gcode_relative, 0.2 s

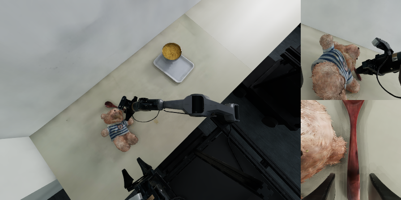R 449 125 37, 39 41 -82, 46 -86 -21, 32. L 186 273 217, 98 -11 -13, -5 -91 42, 99. Camera 259 83 826, 16 -15 -98, -69 -73 0

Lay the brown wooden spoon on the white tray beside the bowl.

T1 G91 G1 X-0.4 Y0.5 Z-4.3 A0.0 B0.0 C0.0 S33.2
